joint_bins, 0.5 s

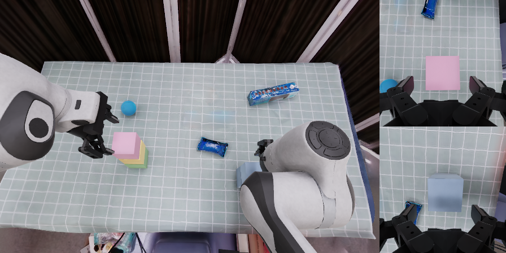R joints 14 -25 -11 -159 -5 136 47, 366 -222 194, 2 2 -100, -99 -10 -2, 85. L joints -1 -22 6 -147 -20 122 56, 408 214 265, 1 -33 -94, -100 -7 1, 85. Camera 236 -17 842, 36 3 -93, 9 -100 1

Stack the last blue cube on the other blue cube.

126 127 130 127 129 129 128 255 128 128 128 128 128 128 128 255
